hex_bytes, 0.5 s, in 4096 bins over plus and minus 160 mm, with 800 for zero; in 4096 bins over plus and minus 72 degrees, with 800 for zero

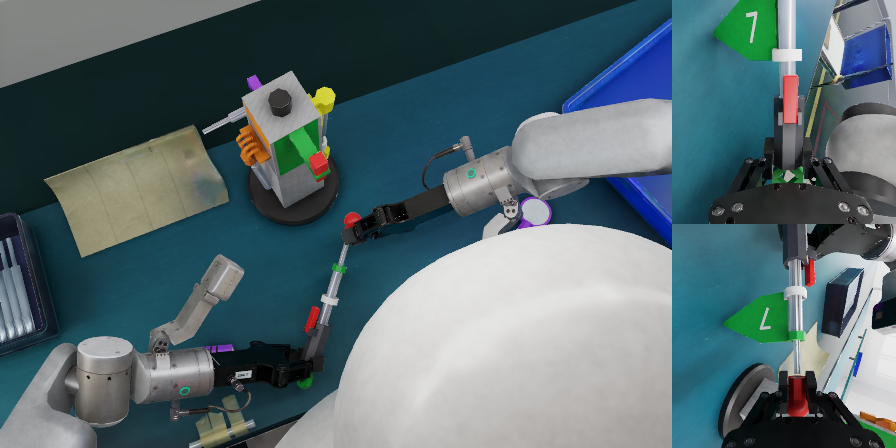R 26 926 241, -84 48 -24, -45 -88 -16, 15. L -37 981 92, 86 48 14, 49 -74 -46, 24. Camera 1034, 0 96 27, 100 0 0

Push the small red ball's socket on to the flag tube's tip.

83980C8358527FB853FFF800800800800800800FFF
